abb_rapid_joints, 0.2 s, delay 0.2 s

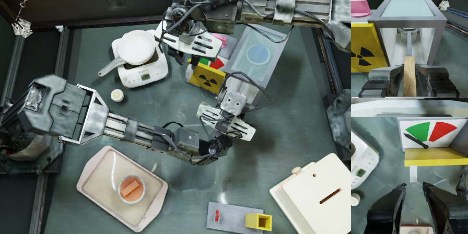R joints -17 28 -24 -4 85 104, 148 5 154, 8 -4 -100, -48 -88 0, 23. L joints -10 46 -12 76 61 -115, 75 -122 59, 78 -44 -44, -50 -87 0, 18. Camera -222 9 732, 36 5 -93, -3 -100 -7
T_ROB_R: MoveAbsJ [-17.0,28.1,-23.7,-3.9,85.2,103.6], vmax, fine, tool0;
T_ROB_R: g_MoveTo 22.7;
T_ROB_L: MoveAbsJ [-10.3,45.8,-11.9,75.9,60.6,-115.5], vmax, fine, tool0;
T_ROB_L: g_MoveTo 17.9;

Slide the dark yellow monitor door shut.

T_ROB_R: g_MoveTo 22.2;
T_ROB_L: MoveAbsJ [-10.2,47.4,-11.7,76.4,60.2,-116.4], vmax, fine, tool0;
T_ROB_L: g_MoveTo 3.9;
